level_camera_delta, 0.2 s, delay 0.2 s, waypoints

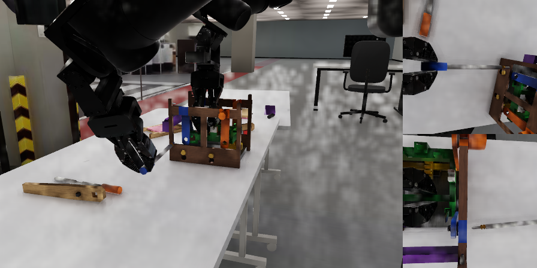R 11 233 909, -5 98 -17, -95 1 31, 12. L -120 246 655, 28 85 44, 95 -20 -22, 16. Camera 318, 0 27 96, 100 0 0

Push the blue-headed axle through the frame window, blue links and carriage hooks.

R500500500500500500488 L506497502501509499484
